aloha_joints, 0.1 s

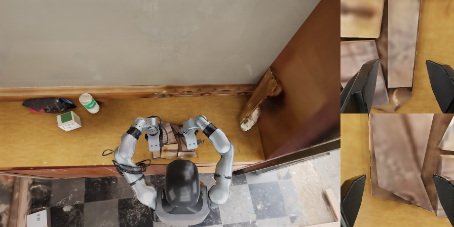R joints -111 -33 91 36 -2 -62 71, 294 -35 868, -1 0 -100, -21 98 0, 74. L joints -119 55 -115 23 -20 -58 -75, 266 128 876, -17 -3 -99, -11 99 -1, 52. Camera 21 58 1888, 36 -1 -93, 1 -100 1
[-2.077, 0.967, -2.011, 0.394, -0.357, -1.009, -1.304, 0.64, -1.939, -0.584, 1.582, 0.625, -0.038, -1.080, 1.235, 0.90]

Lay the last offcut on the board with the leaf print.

[-2.197, 0.978, -2.041, 0.423, -0.598, -1.050, -1.513, 0.64, -1.939, -0.584, 1.582, 0.625, -0.038, -1.080, 1.235, 0.91]
